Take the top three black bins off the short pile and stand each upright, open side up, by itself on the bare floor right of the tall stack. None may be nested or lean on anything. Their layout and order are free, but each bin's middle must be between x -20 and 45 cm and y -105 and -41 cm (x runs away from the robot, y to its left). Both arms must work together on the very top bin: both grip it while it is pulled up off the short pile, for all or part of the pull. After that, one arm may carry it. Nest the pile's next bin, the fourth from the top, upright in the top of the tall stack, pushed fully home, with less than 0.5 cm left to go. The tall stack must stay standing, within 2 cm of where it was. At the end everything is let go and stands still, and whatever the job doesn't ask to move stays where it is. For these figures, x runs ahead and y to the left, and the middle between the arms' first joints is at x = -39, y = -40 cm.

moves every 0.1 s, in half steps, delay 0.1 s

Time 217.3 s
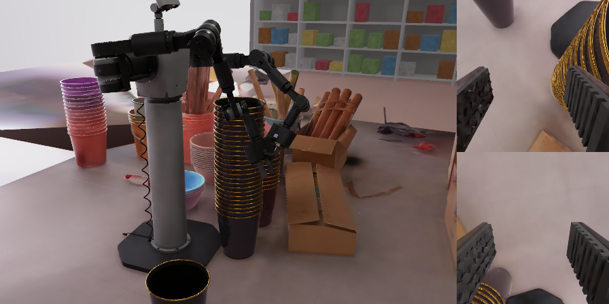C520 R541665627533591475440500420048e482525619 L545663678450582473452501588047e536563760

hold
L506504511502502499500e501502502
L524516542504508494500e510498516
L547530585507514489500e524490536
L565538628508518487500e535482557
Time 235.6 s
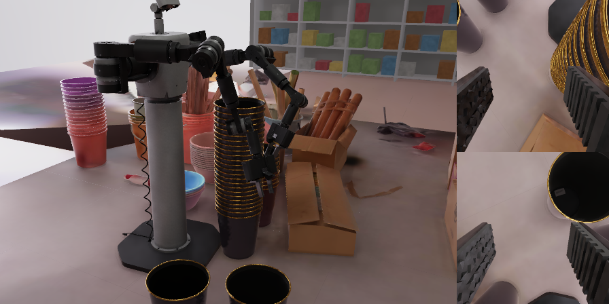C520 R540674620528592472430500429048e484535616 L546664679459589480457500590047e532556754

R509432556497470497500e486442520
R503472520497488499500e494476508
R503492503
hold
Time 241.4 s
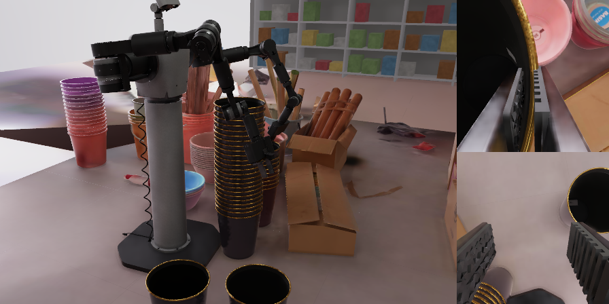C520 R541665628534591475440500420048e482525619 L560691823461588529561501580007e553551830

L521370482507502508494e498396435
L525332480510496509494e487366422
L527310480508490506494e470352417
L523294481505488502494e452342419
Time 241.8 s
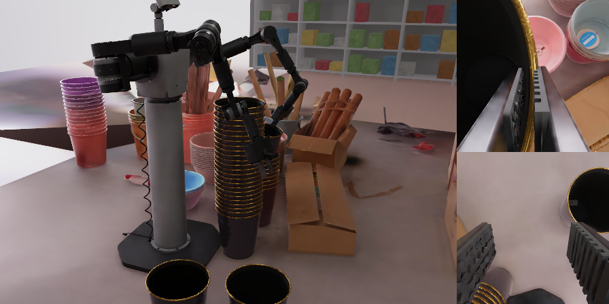C520 R541665628534591475440500420048e482525619 L563664819454583531558502581006e551533819

L518294479501484497494e435346426
L512304479498480494494e426360435
L506332481495480491494e427384450
L503370484494484489494e436412463
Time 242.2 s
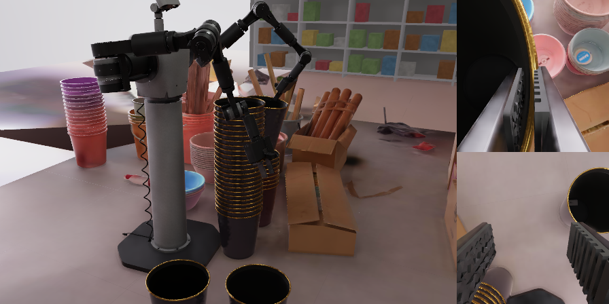C520 R541665628534591475440500420048e482525619 L564624815450583524547503588006e540505805

L504420492497490492494e458448479
L501468497e482480492
L502494499
hold
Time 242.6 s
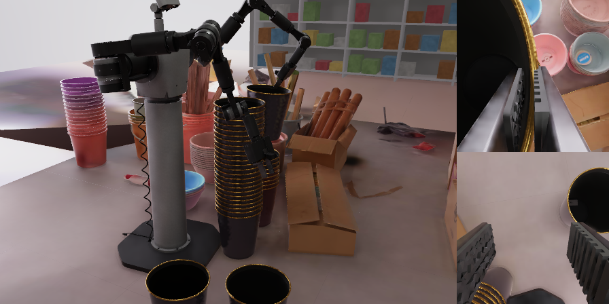C520 R541665628534591475440500420048e482525619 L564610813452585519542503591006e532495800

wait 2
L502502495e501502496
L515512482502496495494e504510488
L530524466507492491494e510522473
L542536447510488488494e515536459
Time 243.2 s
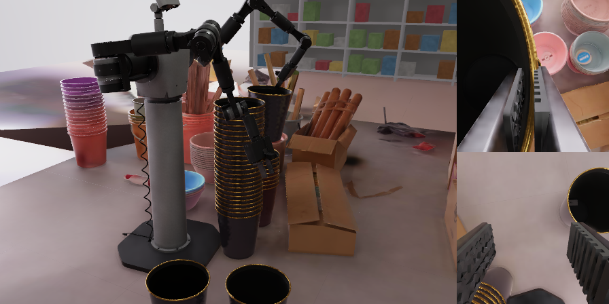C520 R541665628534591475440500420048e482525619 L567612810454587520538499593007e533498797

L551550424512484485494e519550446
L551564405511482483494e521562439
L551576386508480482494e520572431
L541586366507478483494e518584426
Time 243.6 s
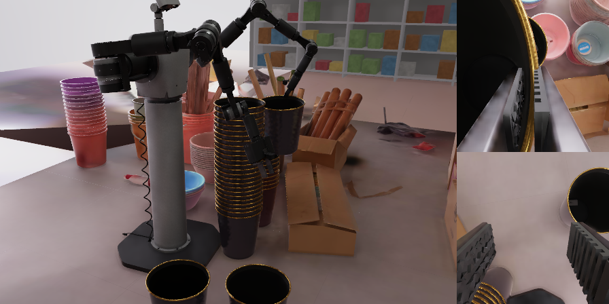C520 R541665628534591475440500420048e482525619 L579624790462591520522488597007e537509785

L529598345503478486494e513594423
L511606328500478487494e507602423
L489612315497476491494e498604424
L465610307494474494494e491608427
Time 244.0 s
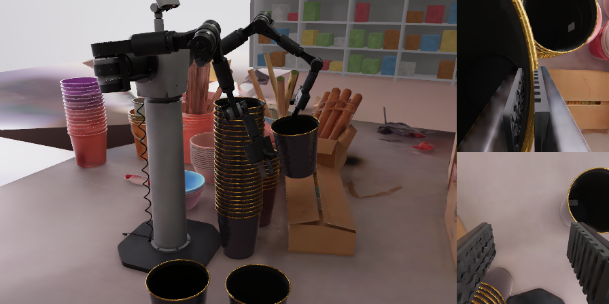C520 R541665628534591475440500420048e482525619 L583645753469594513501487599007e538528770

L442608302491472499494e484606431
L422600307489472504494e477606436
L409588318486474507494e471596442
L398574328487476511494e467590450
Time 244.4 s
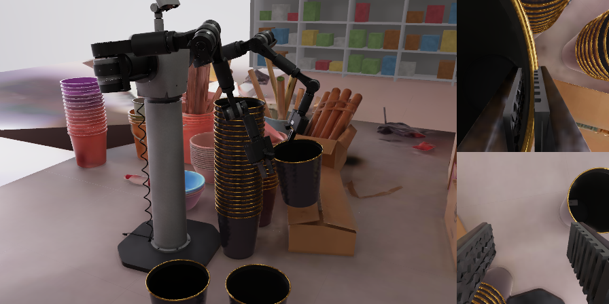C520 R541665628534591475440500420048e482525619 L572663717468595499480494598007e535547758

L397558350490476514494e468582458
L403546371490480514494e468568465
L417532398491484512494e473552472
L435520426493488511494e478536480
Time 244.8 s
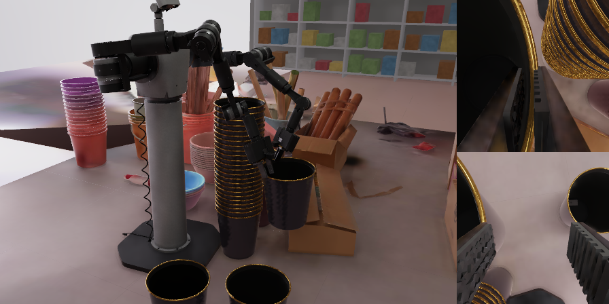C520 R541665628534591475440500420048e482525619 L553673687461591485463499593007e529562750

L459510457496494508494e488522490
L484504485e494506496
L497502497
hold
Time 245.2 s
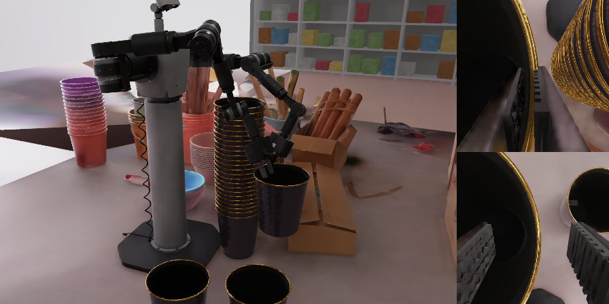C520 R541665628534591475440500420048e482525619 L545675678458589481459500591007e526567748

hold
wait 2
R499522498e506518500
R495564491500502500500e515552501
R490574491e516560503
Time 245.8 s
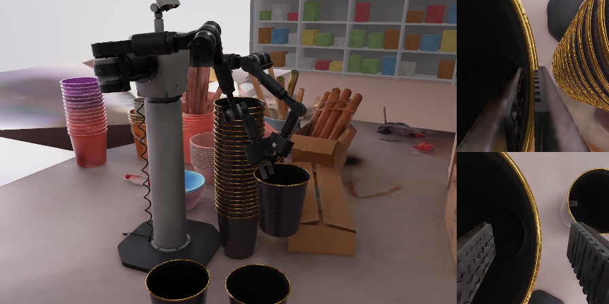C520 R542668627534591474440500420048e483527619 L546675678458589481459500591007e526567748

R490544497e509534501
R494512500
hold
hold
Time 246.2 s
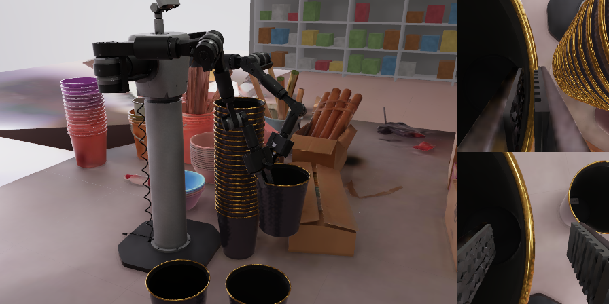C520 R541675626534591474440500420048e485533619 L546675678458589481459500591007e526567748

hold
R502500499500500500460
R500500500500500500460
R500500500500500500469
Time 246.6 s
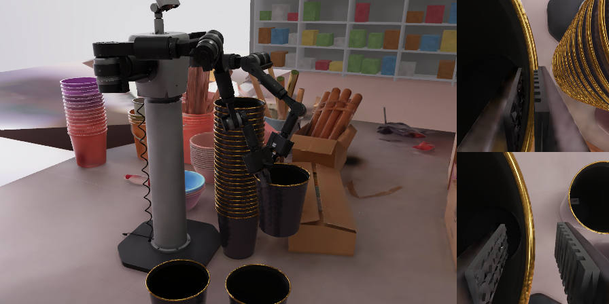C520 R541676626534591475440500420012e485533619 L546675678458589481459500591007e526567747

R500500500500500500488
R500500500500500500494
R500502500500502500494
R500500500500502500494
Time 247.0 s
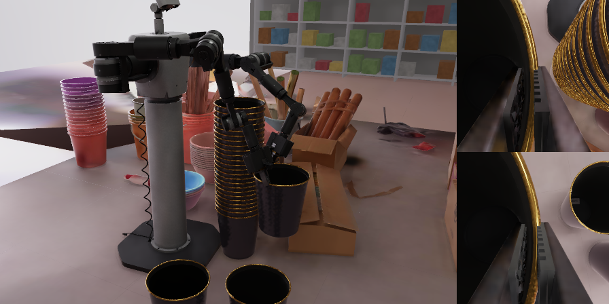C520 R541676627534591475440500420007e485533619 L545675678458589481459500591007e526567747

hold
hold
hold
hold
L500500500500500500540
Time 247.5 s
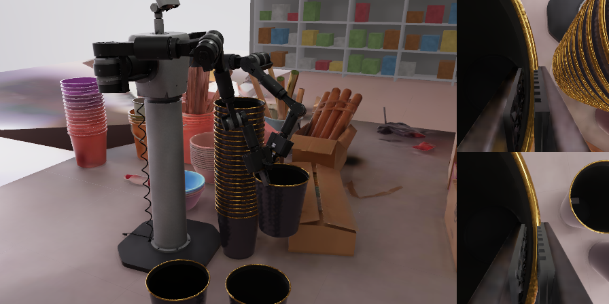C520 R540676627533591475440500420007e485533619 L545675678458589481459500591007e526567747

L500500500500500500540
L500500500500500500528
L500500500500500500507
hold
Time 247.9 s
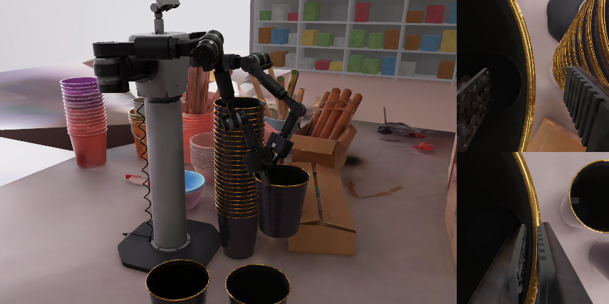C520 R540676626533591474440500420007e485533619 L545675678458589481460500591047e526567747

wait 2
L500488500
L500476500
L502470499
L502470499e514468514
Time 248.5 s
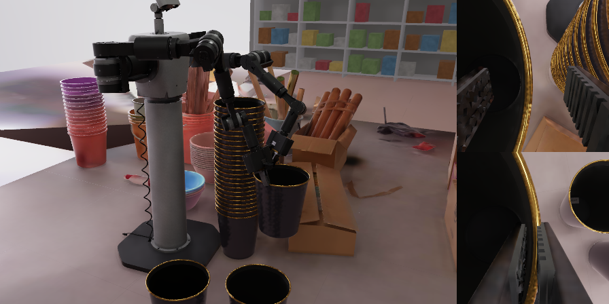C520 R540676626533591474440500420007e485533619 L545671678457589482459499591047e527563748

L500470500e517470517
L501468497
L502468499
L502482499
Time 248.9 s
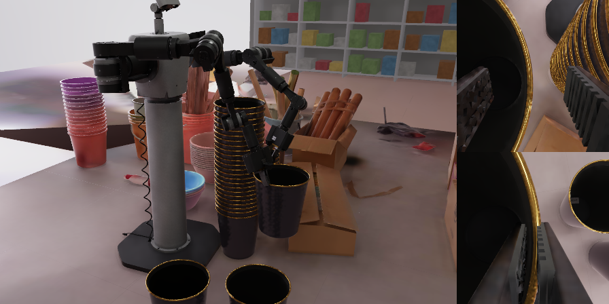C520 R540676626533591474440500420007e485533619 L545665678457589482460500592047e528558750

L502492499
Le508498510
Le508500510
hold
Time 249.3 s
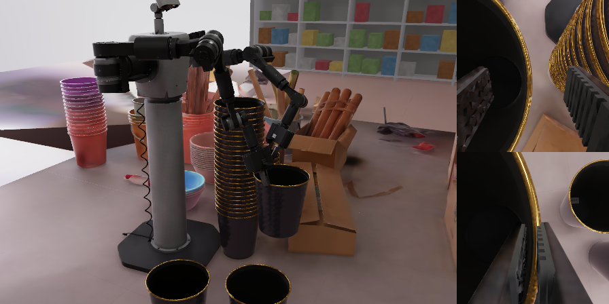C520 R540676626533591474440500420007e485533619 L545664678458589482460500592047e529556750

hold
hold
hold
hold
hold
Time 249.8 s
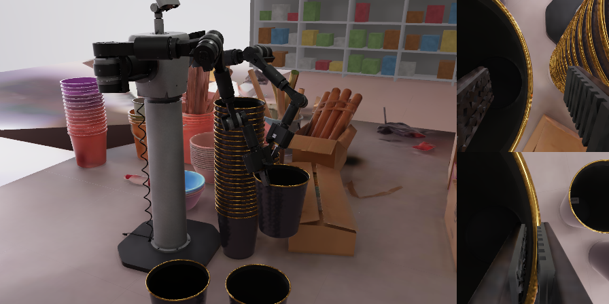C520 R540676626533591474440500420007e485534619 L546664678458589482460500592047e529556751

hold
R501518496e503516497
R500564481502506499494e510560488
R488624466502512499494e515612482
R467674456501516502494e510658480
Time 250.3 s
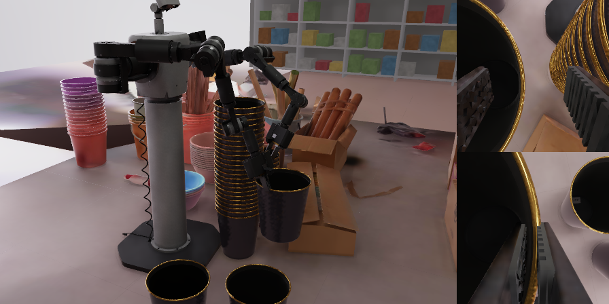C520 R541684624534590474437501422007e486543618 L545664678458589482460500592047e529556751

R441702455501516504494e498682482
R419708459499514503494e481688488
R406694464497512503494e468676492
R409658477499508504494e463640498
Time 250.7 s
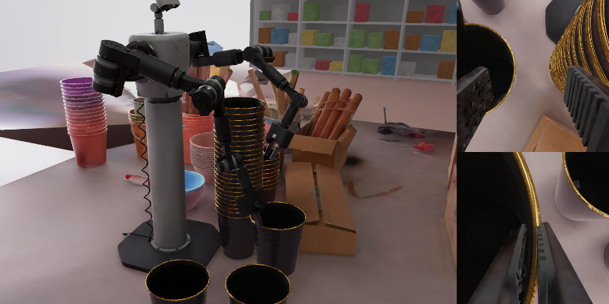C520 R528728614530590470428501430007e484578615 L545664678458589482460500592047e529556751

R433600490501504504494e472586499
R467540497e487534500
R491508499
hold
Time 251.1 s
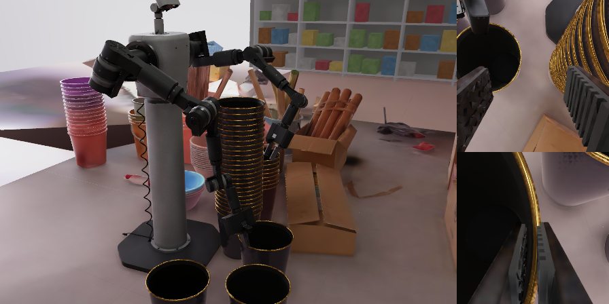C520 R520741613528591470427500432007e480593615 L545664678458589482460500592047e529556751

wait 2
R500512500
R500524500
R500528500
R496530501
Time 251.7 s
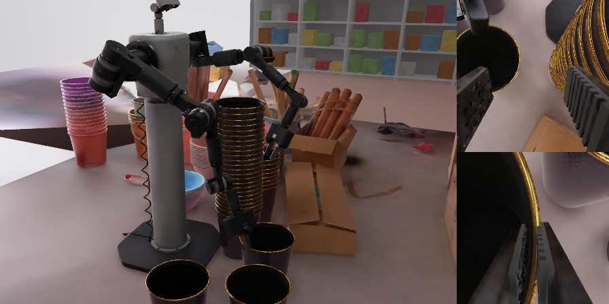C520 R521743612529591469427500432007e479595615 L545664678458589482460500592047e529556751

R496530501
R497526503
R499514503500500500540
R498504501500500500540
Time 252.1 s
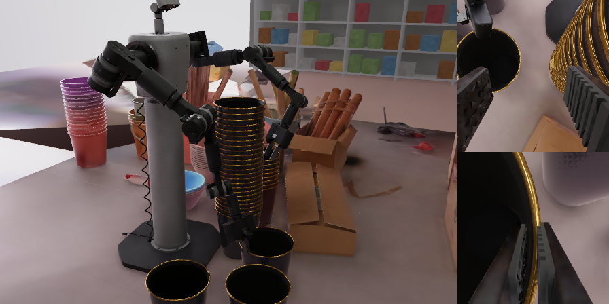C520 R521748612529591469427500432020e477601616 L545664678458589482460500592047e529556751

R500500500500500500540
R500500500500500500540
R500500500500500500524
R500500500500500500506
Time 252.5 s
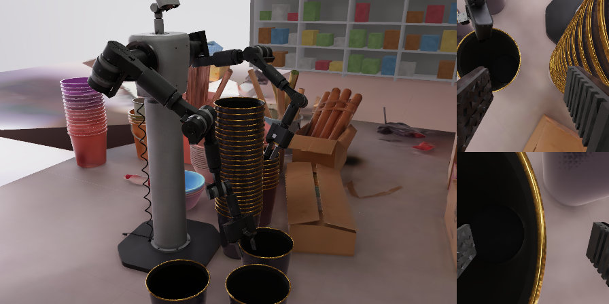C520 R521748612529591469427500432077e477601616 L545664678458589482460500592047e529556751

hold
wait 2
R500488500
R500476500
R502470499
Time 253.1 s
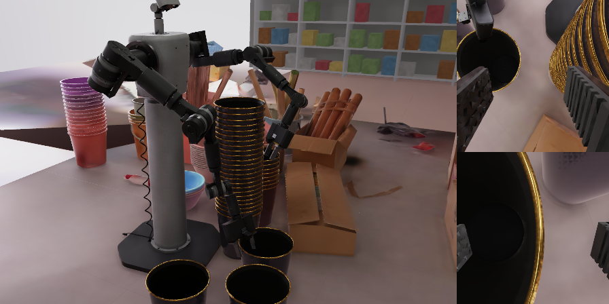C520 R520748613529591470427500432080e477600616 L545664678458589482460500592047e529556751

R504470499
R502470499
R502470499
R504470499
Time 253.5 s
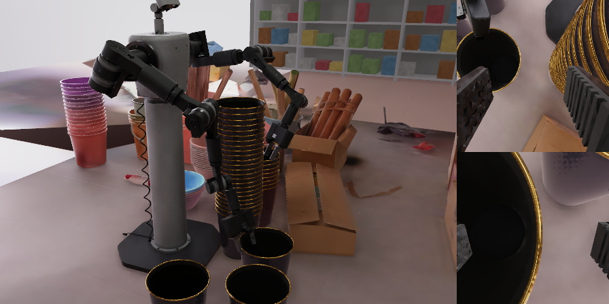C520 R520742613529591469427500432080e480594615 L545664678458589482460500592047e529556751

R504470499
R502482499
R501494497e500498487
Re499502490
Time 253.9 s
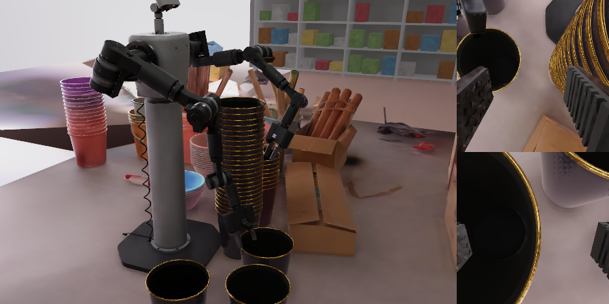C520 R521737612529591469427500432080e481589614 L545664678458589482460500592047e529556751

hold
hold
hold
R499492496e504490499
R496468484498500501500e509466488
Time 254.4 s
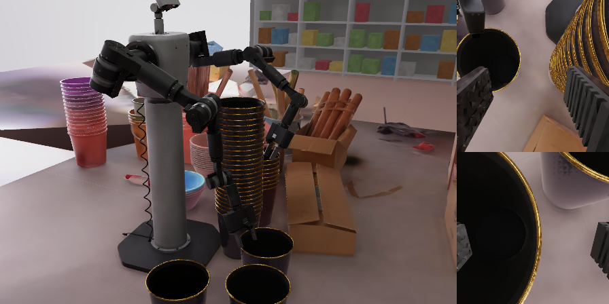C520 R520737612529591469426500432080e482586612 L545664678458589482460500592047e529556751

R491436469e514434474
R488406460498500501500e516404462
R480388456e513384459
R477378459e505378460
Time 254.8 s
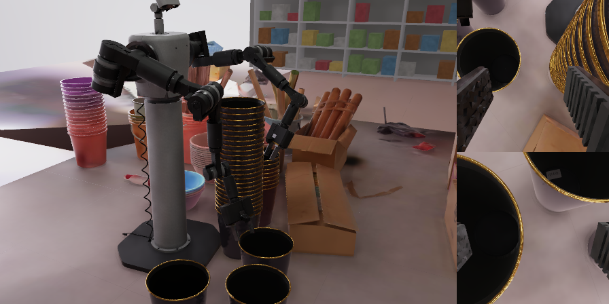C520 R516720606528591469427499432080e484571606 L545664678458589482460500592047e529556751

R473376465e497376461
R470388477e490388467
R473410484501502497500e489410474
R482442492e490442484
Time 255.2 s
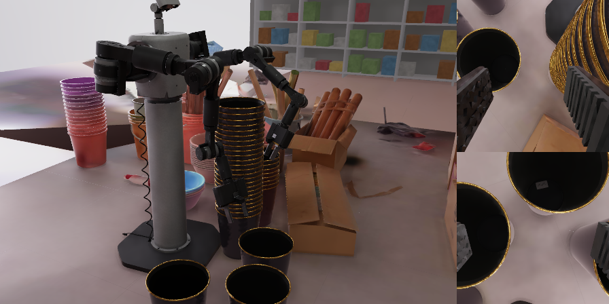C520 R509698601528591469427499432080e483551600 L545664678458589482460500592047e529556751

R494476496e495476493
R499496498
hold
hold
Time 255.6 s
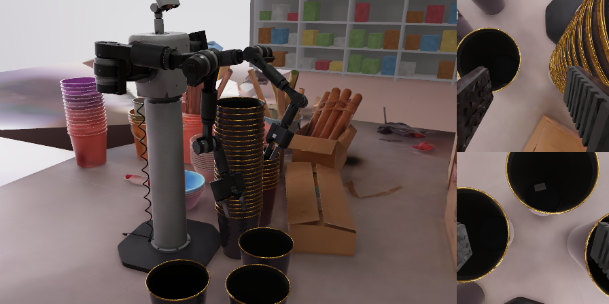C520 R508695600528591469426500432080e482546599 L545664678458589482460500592047e530556751

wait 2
L508506512e505496507
L533518545502504495500e518492521
L563532592506508487500e534486541
L585542637509512484500e545482560
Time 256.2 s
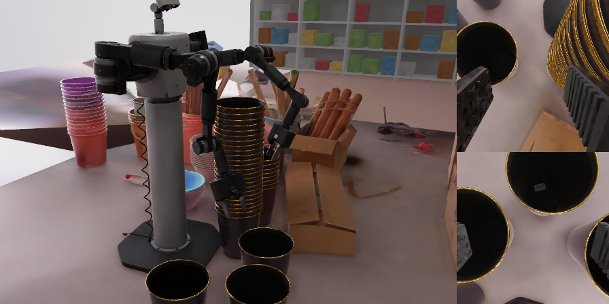C520 R508695600528591469426500432080e482546599 L550667685460590484462500593047e532556754

L599546681512518485500e556482580
L596548714514524486500e560482595
L584550740515528488500e559480613
L566546755513532493500e557480628
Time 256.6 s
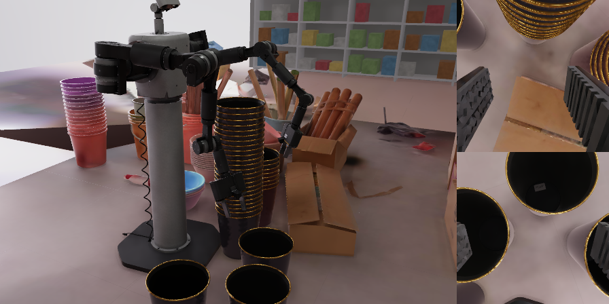C520 R508695600528591469426500432080e482546599 L571680732471596501482493598047e544552775

L541542762509538497500e549480637
L511536751507540502500e541480643
L485530731505542507500e529486645
L465530710499546509500e518490644
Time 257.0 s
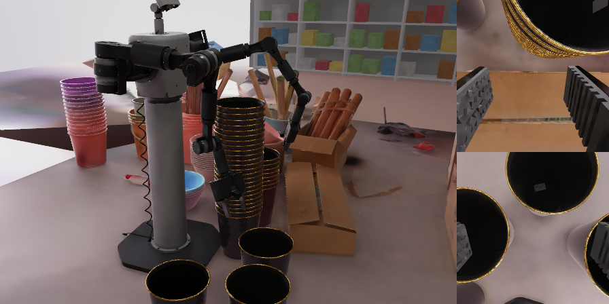C520 R508695600528591469426500432080e482546599 L576688785475595517517487598047e552548802

L449528678495544510500e509492637
L441524644491540510500e500496623
L440520611489536510500e494498608
L447516578490528508500e491502586
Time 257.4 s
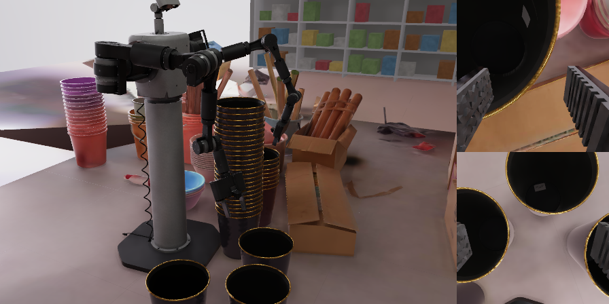C520 R508695600528591469426500432080e482546599 L564694817474595520549495587047e554548826

L459512551489520506500e491502563
L474506528493512505500e495500538
L491502512e497500514
hold
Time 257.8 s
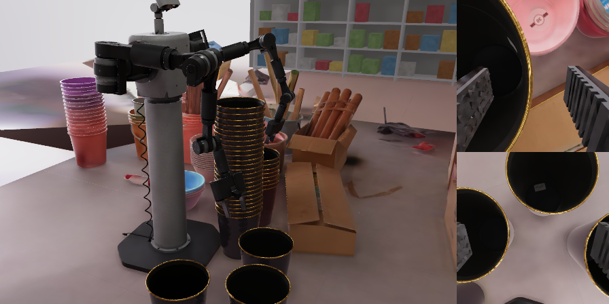C520 R508695600528591469426500432080e482546599 L559695824474595518557500582047e553548836

hold
hold
hold
L500512500500500500484
L499524498500500500484
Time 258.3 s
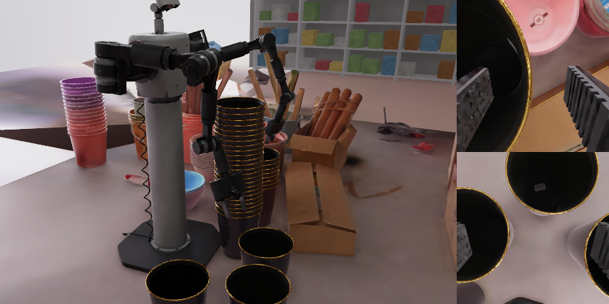C520 R508695600528591469426500432080e482546599 L559696824474595518558500582037e553549836

L497528499500500500495
L498526501
L500524500
L500522500
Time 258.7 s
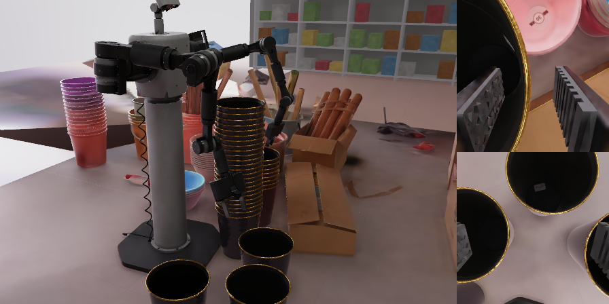C520 R508695600528591469426500432080e482546599 L559701824474595518557500582032e553553836

L498520501
L498518501
L499516498
L499516498
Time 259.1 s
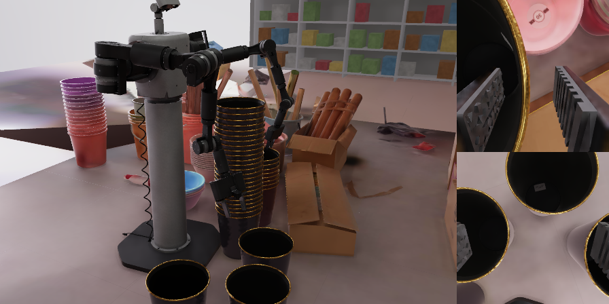C520 R508695600528591469426500432080e482546599 L559705824474595518557500582032e553557835

L500512500
L498506501500500500467
L500502500500500500467
L500500500500500500484
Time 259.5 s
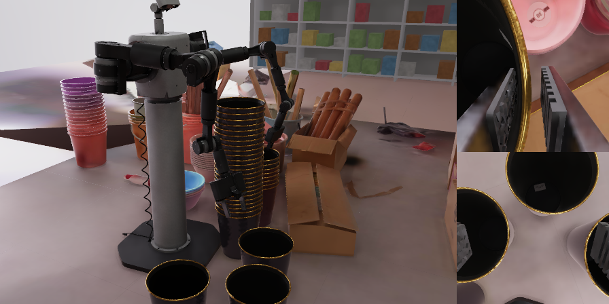C520 R508695600528591469426500432080e482546599 L559707824474595518557500582011e553558834

L500500500500502500494
L500500500500502500494
L500500500500500500494
L503488501
L506476500
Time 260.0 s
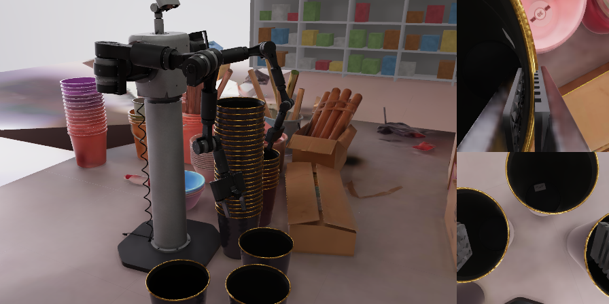C520 R508695600528591469426500432080e482546599 L559706823474595518558501582007e553558834

L508472497
L508474497
L506486498
L504496499
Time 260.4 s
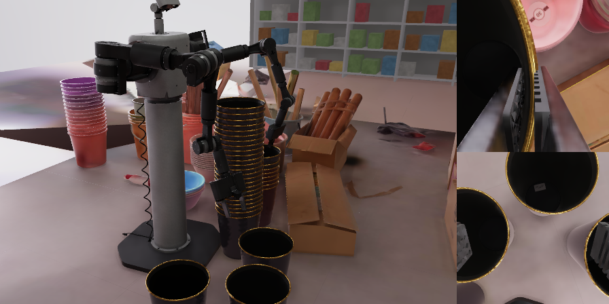C520 R508695600528591469426500432080e482546599 L560702823475595518558500581007e553554835

hold
hold
L501490502e499492504
L503460503499500503494e494474525
L508422506496500506494e484454555
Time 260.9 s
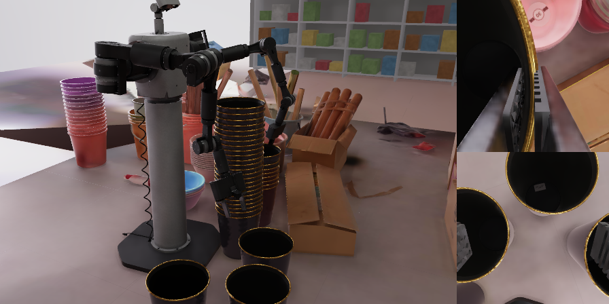C520 R508695600528591469426500432080e482546599 L560698824473595519558501581007e552550839

L515388505492498507494e471436580
L516360509489500506494e457426600
L516340515488502502494e442426616
L514326521489504500494e424436627
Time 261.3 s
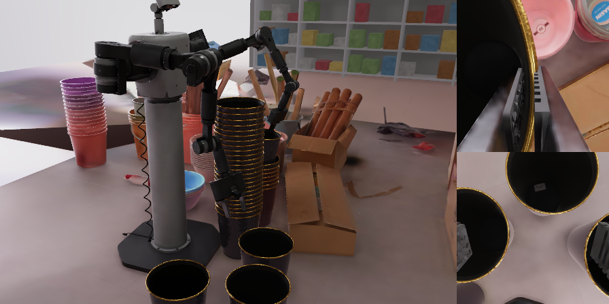C520 R508695600528591469426500432080e482546599 L561674827468593515559508580007e546540853

L508326529490506497494e414454627
L503330537489508493494e407472625
L502344540492508488494e406492612
L497362546495506487494e411512600
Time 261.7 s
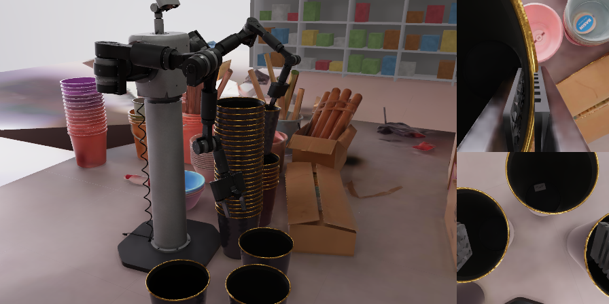C520 R508695600528591469426500432080e482546599 L560635837470595513565510575007e527532880

L494386543495504485494e423524581
L493410541497504486494e436530565
L496436529498502488494e456528543
L497464516497500492494e473520525
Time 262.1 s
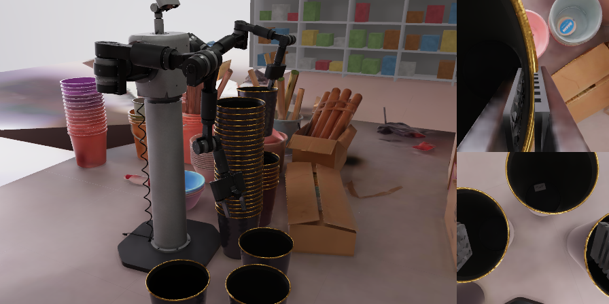C520 R508695600528591469426500432080e482546599 L559615846479597514568504573007e514535894

L499484504e489508510
hold
hold
hold
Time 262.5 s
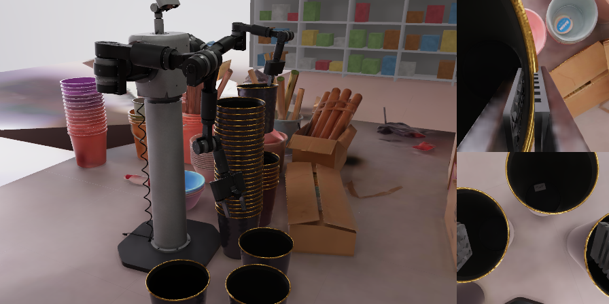C520 R508695600528591469426500432080e482546599 L559613846481597513568504573007e512536896

hold
L502494499e503494497
L509476497503498501494e509478488
L519450493507496502494e518456472
L526424484509494501494e525434457
L534402471509492501494e530416441
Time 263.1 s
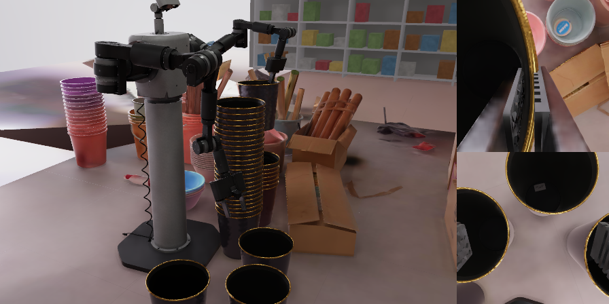C520 R508695600528591469426500432080e482546599 L561606845479597514566503575007e514530892

L537384455511492500494e534404422
L535368432513494500494e533396403
L533356408510496499494e529392385
L524352383508496497494e521392369
